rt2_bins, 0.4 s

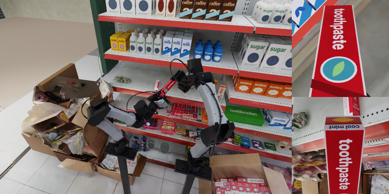R 263 -50 419, 61 57 -55, 3 -71 -71, 70. L 254 24 335, 87 -32 37, 5 -70 -71, 30. Camera -564 -102 914, 77 22 -60, 27 -96 0

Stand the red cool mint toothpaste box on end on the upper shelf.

0 131 130 127 129 125 125 71 128 128 129 128 128 128 196
